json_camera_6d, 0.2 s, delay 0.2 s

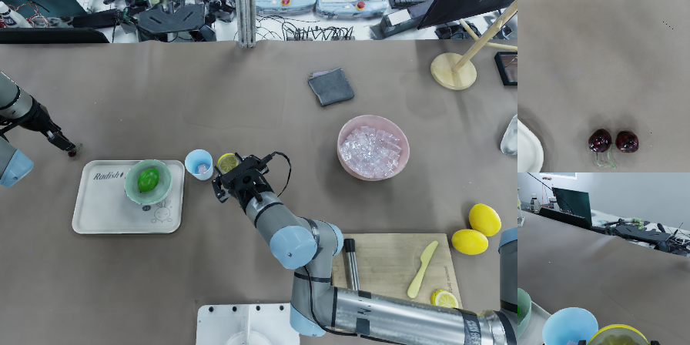R -79 -23 726, -48 -53 70, 82 -56 14, 58. L -572 -99 838, 0 33 94, -70 -67 24, 76. Camera 823, 0 -34 -94
{"right": {"position": [-0.079, -0.023, 0.726], "rotation": [-0.317, -0.642, -0.698, 0.818, -0.558, 0.141], "gripper": 0.058}, "left": {"position": [-0.572, -0.099, 0.838], "rotation": [-0.713, 0.661, -0.234, -0.701, -0.673, 0.238], "gripper": 0.076}}

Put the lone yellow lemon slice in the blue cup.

{"right": {"position": [-0.167, -0.050, 0.727], "rotation": [-0.193, -0.614, -0.766, 0.862, -0.479, 0.167], "gripper": 0.017}, "left": {"position": [-0.572, -0.099, 0.838], "rotation": [-0.713, 0.662, -0.233, -0.702, -0.672, 0.237], "gripper": 0.076}}
